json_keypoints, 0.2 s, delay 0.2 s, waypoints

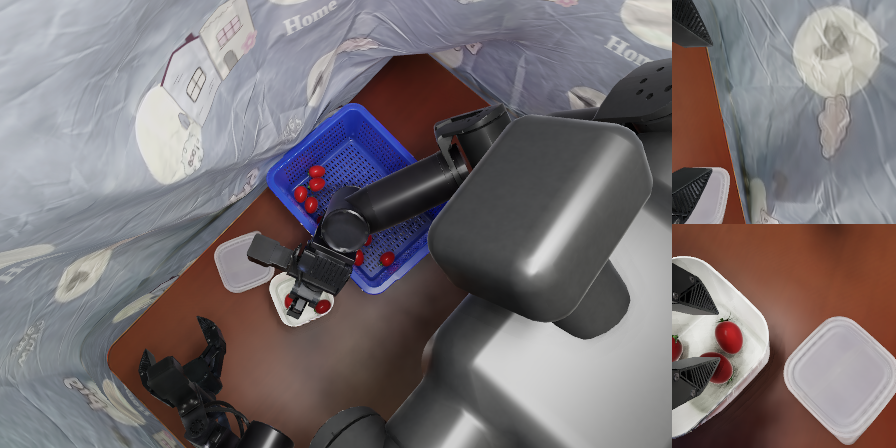R 254 139 56, 5 26 -97, 35 -91 -22, 40. L 372 342 174, 79 -20 -58, -24 -97 1, 103. Camera 122 172 1273, 15 -16 -98, -73 -68 0
{"right": {"points": [248.8, 108.4, 172.2, 243.9, 166.4, 63.1, 264.9, 111.8, 49.6]}, "left": {"points": [277.1, 365.8, 244.0, 356.8, 282.0, 174.7, 386.5, 401.3, 173.7]}}

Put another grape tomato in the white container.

{"right": {"points": [240.2, 73.4, 252.2, 235.6, 131.4, 143.0, 256.7, 76.7, 129.7]}}
